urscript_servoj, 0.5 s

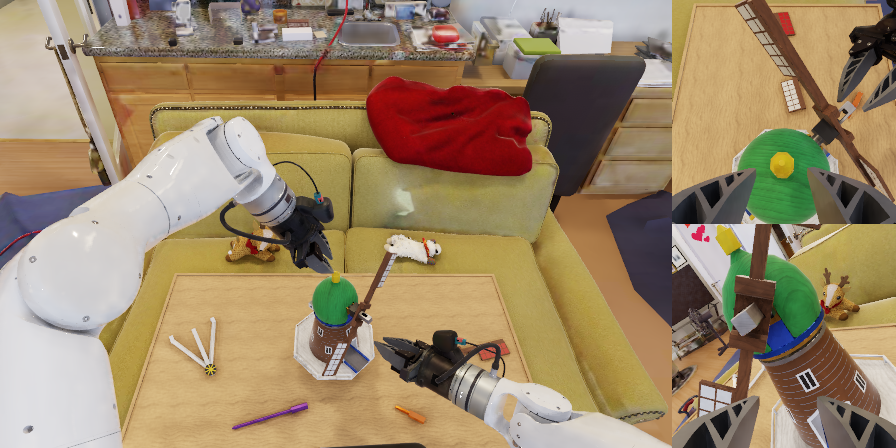R joints -66 -11 24 -111 91 -13 19, 440 -115 210, 65 73 -20, 57 -65 -51, 36. L joints -29 -76 49 -54 -84 11 -69, 541 -4 349, -2 -53 -85, -100 3 0, 29. Camera -36 18 979, 73 -5 -68, -5 -100 2
servoj([-1.1491, -0.1905, 0.4187, -1.9415, 1.5920, -0.2270, 0.3309]) # right
rq_move(149) # right
servoj([-0.5124, -1.3297, 0.8556, -0.9428, -1.4741, 0.1855, -1.2116]) # left
rq_move(170) # left

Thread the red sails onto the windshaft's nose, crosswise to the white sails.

servoj([-0.9621, -0.2227, 0.4748, -1.7727, 1.3409, 0.1450, 0.5004]) # right
rq_move(147) # right
rq_move(169) # left
